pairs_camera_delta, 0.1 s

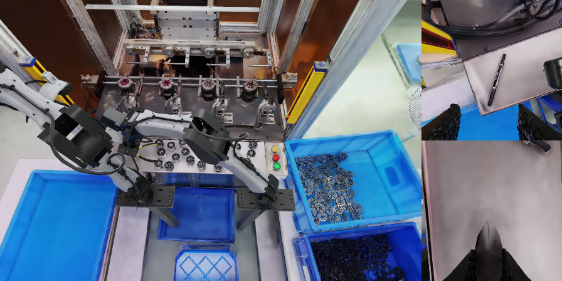R -319 38 879, -39 41 82, 11 -87 49, 21. L -467 -79 727, 13 16 98, 93 33 -17, 46. Camera 856, 0 -46 -89

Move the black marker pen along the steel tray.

R: position x=+56 y=-34 z=-49 rotation rx=+1.8 ry=-1.1 rz=+5.1 grip=-21 | L: position x=+0 y=+0 z=+0 grip=-1
